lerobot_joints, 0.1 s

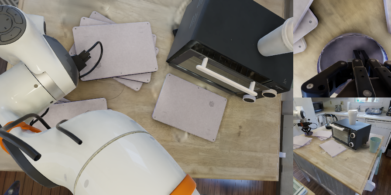R joints 16 44 15 -94 -16 137 -7, 600 329 15, 0 -1 -100, -71 71 -1, 8. Camera 454 202 735, 7 -26 -96, -3 -97 26
{"j1.pos": 15.7, "j2.pos": 44.2, "j3.pos": 14.8, "j4.pos": -94.3, "j5.pos": -15.7, "j6.pos": 136.6, "j7.pos": -6.7, "grip.pos": 9}

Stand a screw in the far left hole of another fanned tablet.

{"j1.pos": 15.6, "j2.pos": 43.9, "j3.pos": 15.0, "j4.pos": -94.1, "j5.pos": -15.5, "j6.pos": 136.0, "j7.pos": -6.8, "grip.pos": 9}
